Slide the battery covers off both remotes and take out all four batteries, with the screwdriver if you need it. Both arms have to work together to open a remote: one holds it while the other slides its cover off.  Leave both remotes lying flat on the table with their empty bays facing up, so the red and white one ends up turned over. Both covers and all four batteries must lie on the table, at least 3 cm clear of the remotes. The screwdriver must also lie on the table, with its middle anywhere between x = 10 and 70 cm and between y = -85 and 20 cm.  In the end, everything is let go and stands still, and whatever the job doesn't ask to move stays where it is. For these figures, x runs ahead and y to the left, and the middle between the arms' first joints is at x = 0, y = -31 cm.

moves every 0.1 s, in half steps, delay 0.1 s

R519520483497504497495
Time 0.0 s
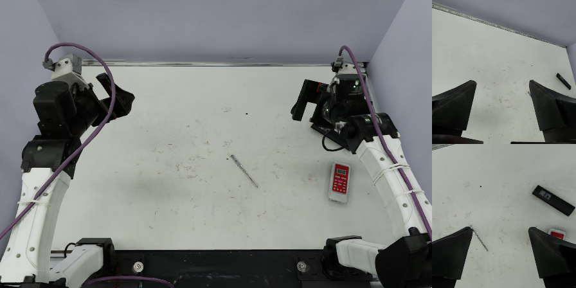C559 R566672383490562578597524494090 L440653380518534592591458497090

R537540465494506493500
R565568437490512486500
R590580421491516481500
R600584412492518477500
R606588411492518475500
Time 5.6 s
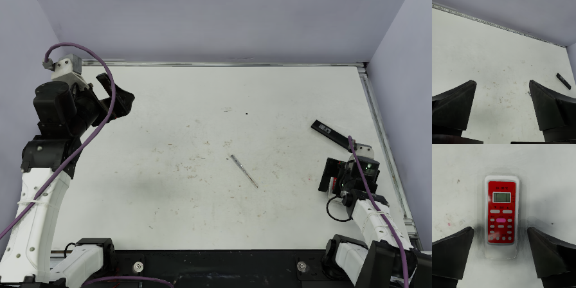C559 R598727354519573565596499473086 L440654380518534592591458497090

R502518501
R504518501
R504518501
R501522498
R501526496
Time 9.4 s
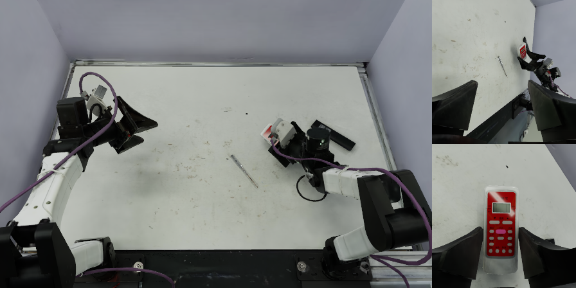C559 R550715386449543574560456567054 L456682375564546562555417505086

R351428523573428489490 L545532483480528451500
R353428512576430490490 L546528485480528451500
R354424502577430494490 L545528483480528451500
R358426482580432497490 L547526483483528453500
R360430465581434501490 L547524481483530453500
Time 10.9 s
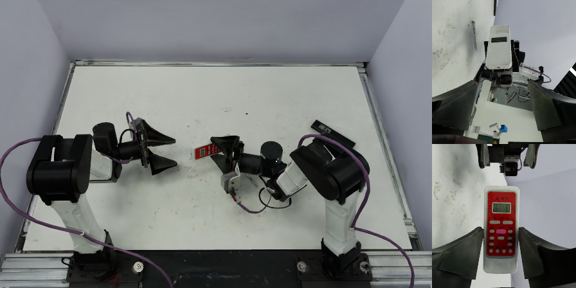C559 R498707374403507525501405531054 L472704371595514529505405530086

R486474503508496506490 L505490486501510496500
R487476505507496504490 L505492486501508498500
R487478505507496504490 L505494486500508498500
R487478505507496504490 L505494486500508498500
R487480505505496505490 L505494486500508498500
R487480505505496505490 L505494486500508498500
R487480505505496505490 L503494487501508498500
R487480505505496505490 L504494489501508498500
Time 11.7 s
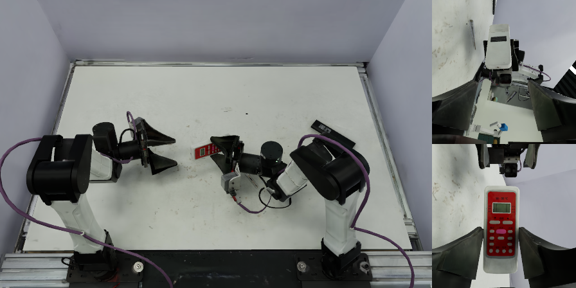C559 R498707374403507524501405531054 L473703370595513528505405529086

R487480505505496505490 L502494491
R489482505505498503490 L501496494
R494488499 L501496496
R497496497 L501496496
L501496498
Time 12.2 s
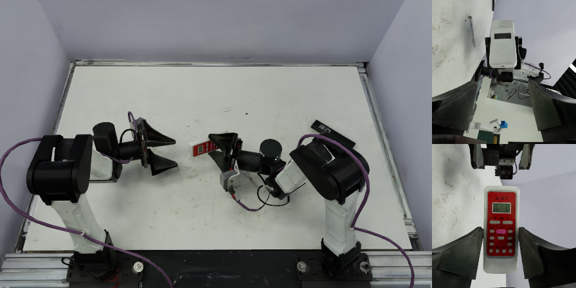C559 R497704375403504523502404528054 L473703370596513526505405529086

L501496498
L501496498
L501496498
L501496498
L501496498
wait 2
L515504503
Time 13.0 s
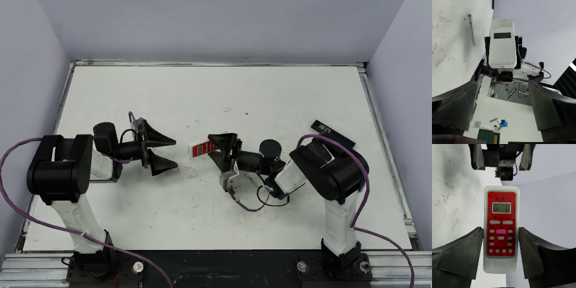C559 R496704374403504523502404528054 L473703369596512525505405529086

R500500500 L532508505500502500500
R500500498 L548512511
R500502498 L555518522498500499500
R500504498 L552516535498494500500
R501506498500504500490 L549508544502490500500
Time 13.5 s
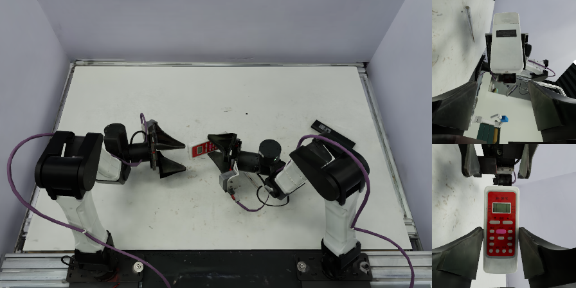C559 R496704374403504522502404528054 L482705367598512518506405531086

R502506500 L541502544504488499500
R502506500 L533500542504488499500
R504506501 L517502537502488500500
R506506501 L508502533502488500500
R506506501 L501500529502488500500
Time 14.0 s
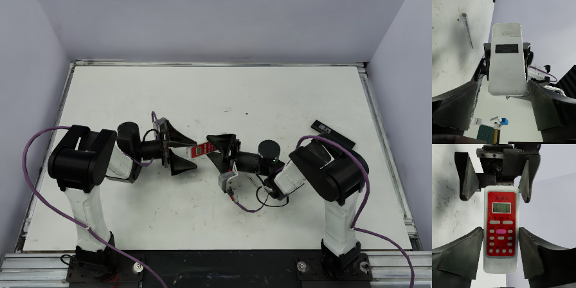C559 R495704374403505522502404528054 L488705370598512519506405530086

R506506501 L500502525502490500500
R504506499 L499502523502490500500
R504506499 L501504522500492502500
R504504499 L501504522500492502500
R504506499 L501504520500492502500
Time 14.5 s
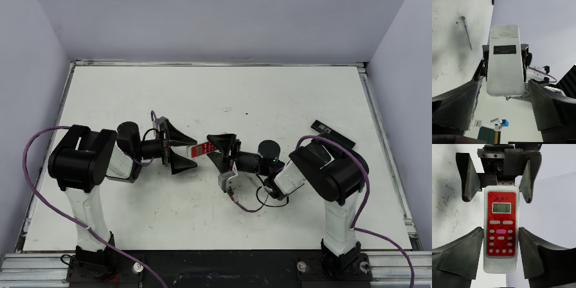C559 R495704374403505523502404528054 L488705370597511520505404529086

R504506499 L501504520500492502500
R504504499 L501504520500492502500
R504506499 L501504520500492500500
R504506499 L501504520500492502500
R504504499 L501504520500492500500
R504504499 L501504520500492500500
R504504499 L501504520500492502500
R504506499 L501504520500492502500
R504506499 L501504520500492502500
R504506499 L501504520500492502500
R504506499 L501504520500492502500
R503506497 L500504518500494500500
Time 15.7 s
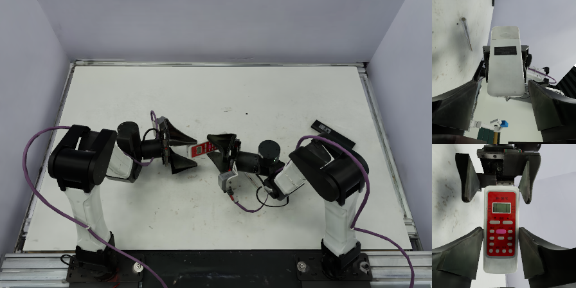C559 R496704374403504523502404528054 L488705371597512521505405529086

R504506499 L499504513
R502506500 L499506506
R502506500 L499504502
R502506500
R502506500
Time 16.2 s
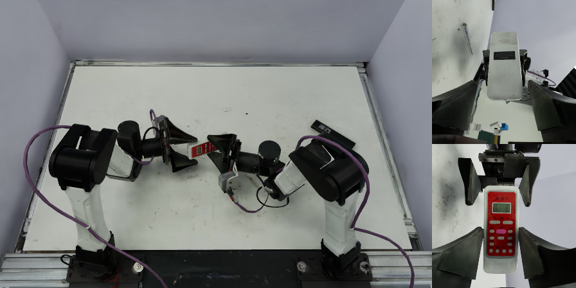C559 R496704374403504523503404528054 L488705373597512523505404529086

R502506500 L499502502500500500460
R502506500 L499502502500500500460
R502506500 L500502502500500500460
L498504500500498500460
L498504500500498500460
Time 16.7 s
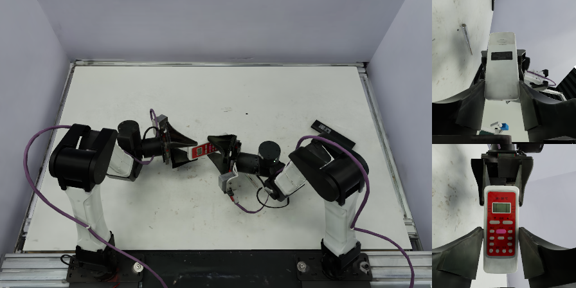C559 R496705374403505524502404529054 L488705373597512523505404529054

L498502500500498500460
hold
hold
hold
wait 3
R500500502500500500522
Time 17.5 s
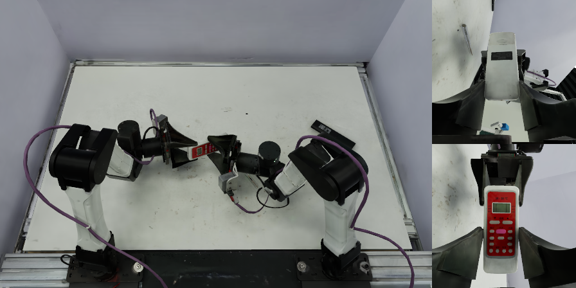C559 R496705374403505524502404528054 L488705373597512523505404528054

R500500500500500500522
R500500500500500500521
R500508500 L501502496
R502516500493500496500 L501500494
R502518500492500494500 L501502494
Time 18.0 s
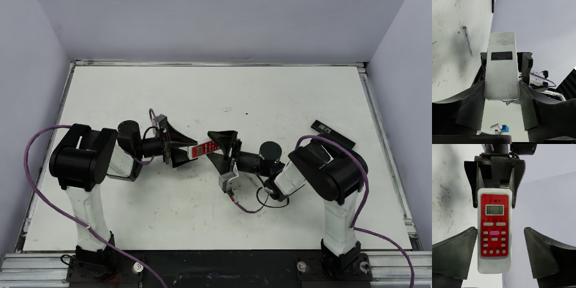C559 R496702374403501524505403525075 L488705374596512524505404528054

R502520500492500494500 L499502494
R517520492492500494500 L499502494
R533518484492500494500 L499502494
R556518476490500494500 L501502494
R574508476493500496500 L501502494
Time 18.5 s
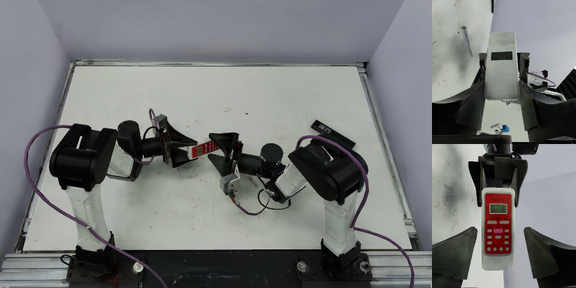C559 R498704372403503524504404526075 L488705374596512524505404528054

R579496487486492493500 L501502494
R573494495477484489500 L499500496
R563504504465476484500 L498506509509508504490
R559524505453472476500 L497512521522512507490
R542544513445472476500 L496522542541520515490
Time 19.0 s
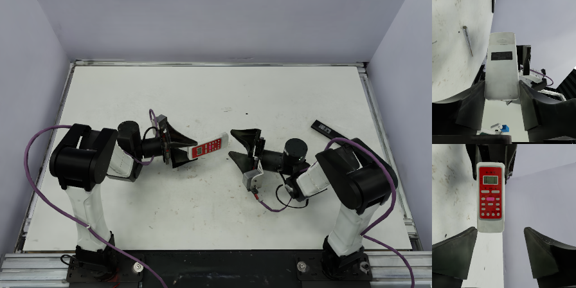C559 R513700374403506525502405530075 L488706374596512524505404528054

R533556519439474476500 L492526560556528520490
R517566527436482480500 L485530567565532524490
R506572534436488482500 L480536564568534525490
R500578543435496485500 L480544554566536525490
R498580550437500484500 L481548548564538526490
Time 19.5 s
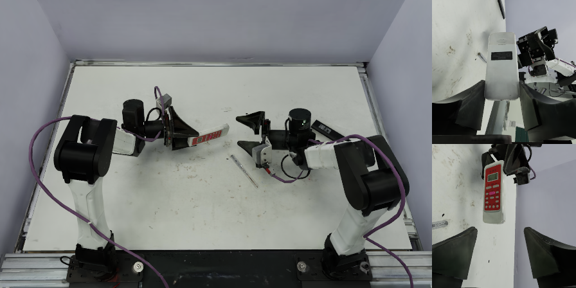C559 R518703386403519516490412547075 L488710388597518517519402492054

R499568556439502486500 L480548544564538526490
R500562562441504485500 L477544542563538524490
R505556548445506486500 L478536530554534520490
R508554533450506487500 L478528520545530516490
R511546504456504490500 L482518502527520510490
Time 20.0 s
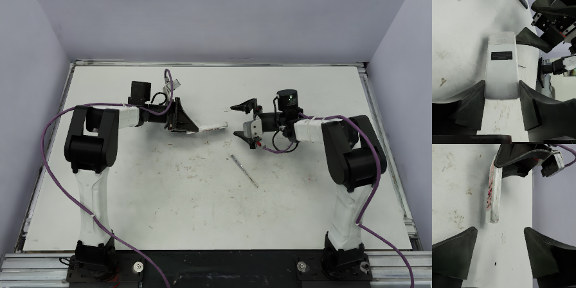C559 R515711402405528513486425564075 L486718400595529508529418451054

R512534489463502492500 L485506495514514505490
R512524483470502495500 L487496491506508501490
R512518483474502496500 L489490496503506497490
R511514485477502497500 L491488498
R509512486479500499500 L491488498
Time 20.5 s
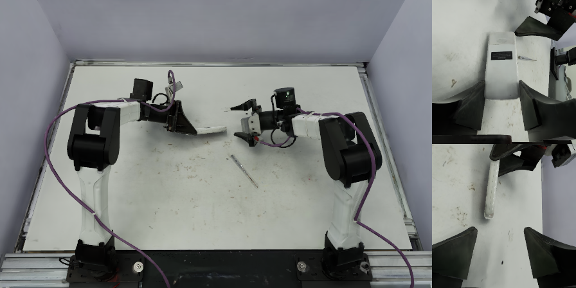C559 R516714403406532512485431570075 L485721400594533505529424442054

R509512486479500499500 L491488498
R509512486479500499500 L491488498
R509512486479500499500 L491488498
R509512486479500499500 L492488500
R509512486479500499500 L496488499
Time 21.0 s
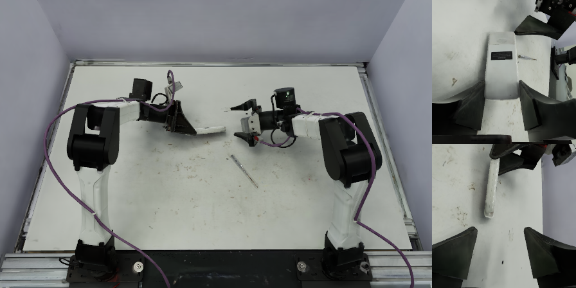C559 R516714403406532512485431571075 L484720400594533505529424442054

R509512486479500499500 L500490498
R509510486481500498500 L503490495
R505510486484498500500 L505490497
R502510483485498499500 L505490497
R500510484487498499500 L505490497
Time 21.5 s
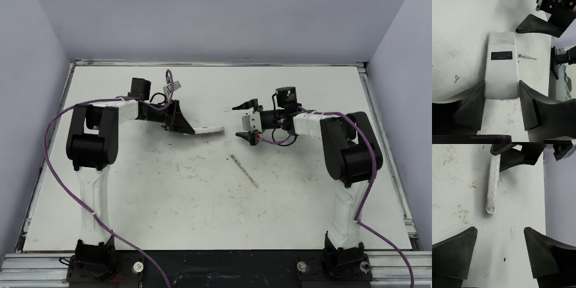C559 R517714404407533512486434573075 L484720400594533505530424442054

R498510484490496500500 L505490497
R498508484490496500500 L505490497
R499508486490496500500 L505490497
R499508486492496500500 L503490497
R499506486492496500500 L504490499
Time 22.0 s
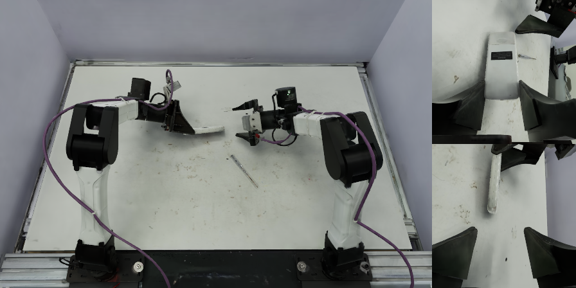C559 R517715403407534512486435574075 L484720400594533504529424442054

R499508486492496500500 L504492499
R499508486492496500500 L502496500
R499506486492496500500 L501498498
R499506486492496502500
R486510485492496502495
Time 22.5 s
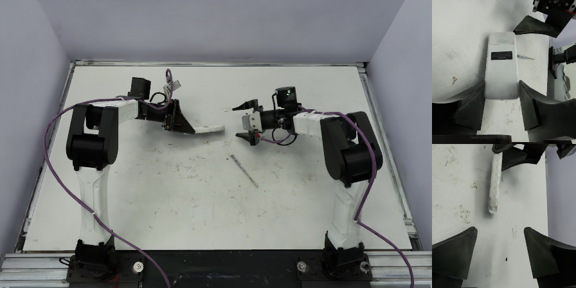C559 R517715403407534511486435575075 L484719400595532504528423442054

R474514486494496501495
R453518484494496501495
R437522484494498499493
R422524484494498499495
R421524486496498499493
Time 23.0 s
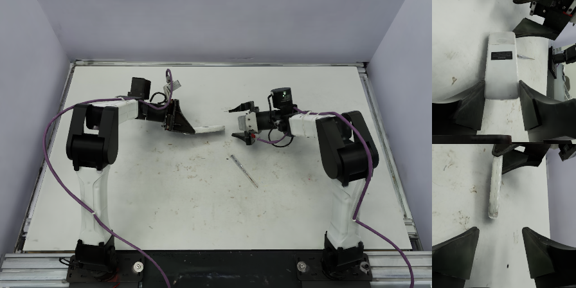C559 R511717402406533510485436576065 L484719400595531504527423442054

R437520493498500499493
R452514499498502499495
R470504503500502498493
R482500502500502500493
R487500499500502500495
